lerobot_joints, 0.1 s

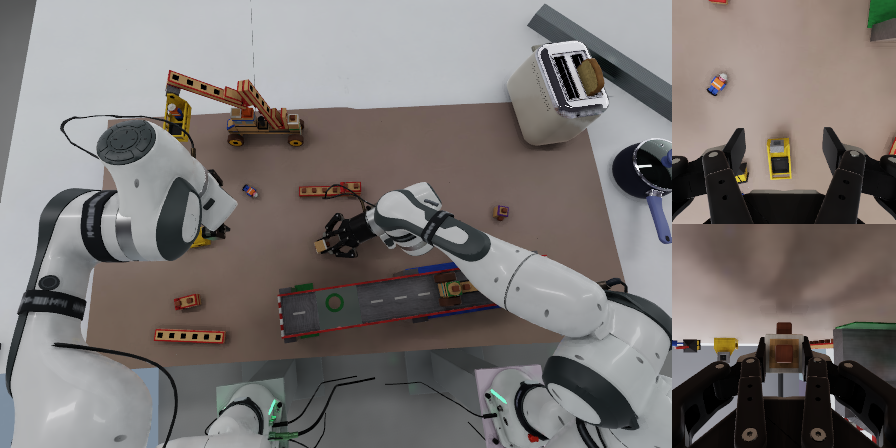R joints 24 36 14 -100 72 129 57, 470 162 38, -26 83 -50, -96 -29 0, 32. L joints -4 -8 -4 -112 -1 104 82, 518 380 249, 0 0 -100, -100 -7 0, 68. Camera 324 140 934, 23 -2 -97, -5 -100 1
{"right_j1.pos": 24.1, "right_j2.pos": 35.5, "right_j3.pos": 14.0, "right_j4.pos": -99.8, "right_j5.pos": 72.5, "right_j6.pos": 129.0, "right_j7.pos": 56.5, "right_grip.pos": 36, "left_j1.pos": -3.5, "left_j2.pos": -7.8, "left_j3.pos": -3.8, "left_j4.pos": -111.9, "left_j5.pos": -0.6, "left_j6.pos": 103.6, "left_j7.pos": 82.5, "left_grip.pos": 77}

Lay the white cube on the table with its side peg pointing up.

{"right_j1.pos": 26.5, "right_j2.pos": 30.9, "right_j3.pos": 12.2, "right_j4.pos": -100.6, "right_j5.pos": 64.2, "right_j6.pos": 130.3, "right_j7.pos": 63.8, "right_grip.pos": 0, "left_j1.pos": -3.2, "left_j2.pos": -9.0, "left_j3.pos": -2.9, "left_j4.pos": -104.9, "left_j5.pos": -0.5, "left_j6.pos": 95.4, "left_j7.pos": 83.6, "left_grip.pos": 78}
